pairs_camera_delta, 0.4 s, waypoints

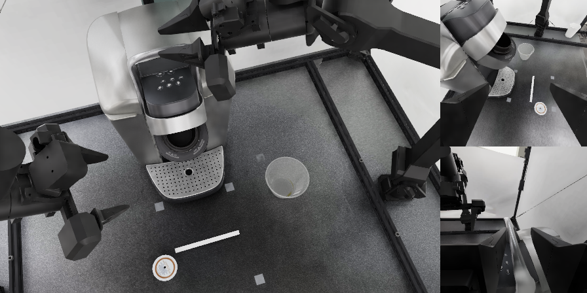R -75 -149 504, -97 14 22, -7 -96 28, 34. L -165 55 534, 67 -4 74, 47 80 -38, 86. Camera 813, 0 -43 -90

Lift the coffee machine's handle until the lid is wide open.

R: position x=-7 y=-20 z=+10 rotation rx=-7.3 ry=+1.4 rz=+2.3 grip=+1 | L: position x=+0 y=+0 z=+0
